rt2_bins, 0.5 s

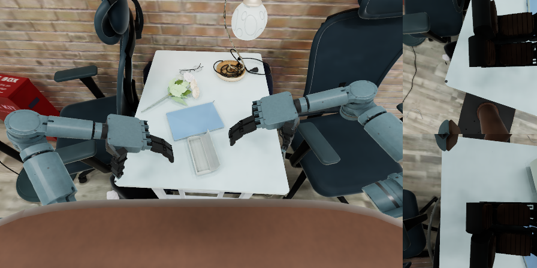R 400 -215 104, -15 -30 -94, -44 -83 34, 144, tips -79 -42 124, -124 -202 93, -100 -217 87, -14 -81 61, 5 -92 53. L 324 201 96, -23 41 -88, 57 -68 -46, 146, tips -82 47 121, -118 210 87, -92 222 83, -12 82 61, 8 92 53. Base. Head 0 56. Camera 61 -2 640, 57 0 -82, 0 -100 0

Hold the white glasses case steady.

0 132 143 100 128 128 128 1 128 128 128 128 128 128 128 128 128 128 128 128 128 128 128 146 101 104 134 129 117 1 128 128 128 128 128 128 128 128 128 128 128 128 128 128 128 128 128 128 128 128
